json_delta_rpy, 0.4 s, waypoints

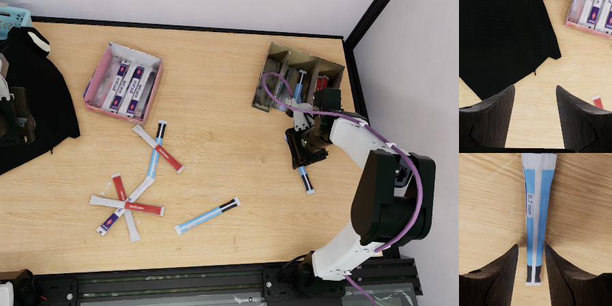R 310 -340 17, 17 5 -98, 26 -96 -1, 30. L 326 305 207, 75 0 -66, -1 -100 0, 47. Camera 2 0 853, 37 -16 -92, -6 -99 15

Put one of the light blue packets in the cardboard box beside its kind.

{"right": {"position": {"x": -34.4, "y": -63.6, "z": 72.5}, "rotation": {"roll": 3.6, "pitch": -15.5, "yaw": -22.5}, "grip": 0.54}, "left": {"rotation": {"roll": 0.0, "pitch": 0.1, "yaw": 0.0}}}
